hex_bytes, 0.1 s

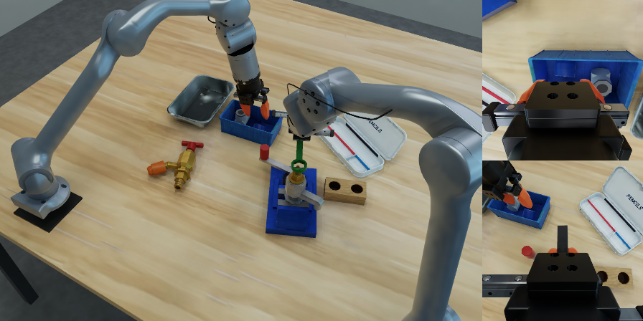R 128 676 717, 7 77 64, 99 0 -11, 14. L 40 782 882, 21 98 2, -88 18 44, 45. Camera 863, 0 74 68, 100 0 0

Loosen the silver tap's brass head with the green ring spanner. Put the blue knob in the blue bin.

800800800800800800FFF7FF7FA7F880080080080D
